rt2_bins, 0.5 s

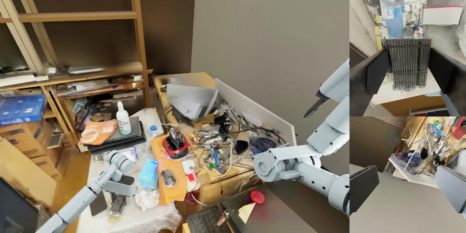R 485 -424 548, 39 -4 -92, 62 75 24, 88. L 537 268 27, -2 10 -100, -19 -98 -9, 58. Base. Camera 117 2 835, 81 0 -59, 0 -100 0

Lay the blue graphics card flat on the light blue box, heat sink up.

0 128 128 128 128 128 128 1 119 134 160 128 130 129 104 128 128 128
